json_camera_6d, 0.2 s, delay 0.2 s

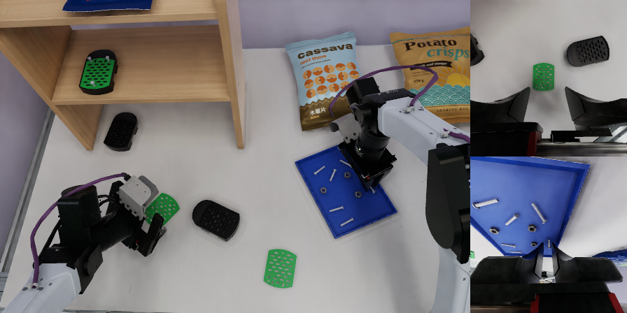R 299 58 886, 8 47 88, 89 -43 15, 18. L -184 133 855, 53 -27 81, 77 56 -31, 78. Camera 852, -8 -46 -88
{"right": {"position": [0.299, 0.058, 0.886], "rotation": [-0.445, -0.770, 0.457, 0.892, -0.429, 0.145], "gripper": 0.018}, "left": {"position": [-0.184, 0.133, 0.855], "rotation": [0.370, -0.780, -0.504, 0.766, 0.563, -0.309], "gripper": 0.078}}

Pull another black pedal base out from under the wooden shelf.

{"right": {"position": [0.299, 0.058, 0.886], "rotation": [-0.444, -0.770, 0.457, 0.892, -0.428, 0.145], "gripper": 0.018}, "left": {"position": [-0.192, 0.124, 0.864], "rotation": [0.370, -0.773, -0.515, 0.796, 0.550, -0.254], "gripper": 0.077}}
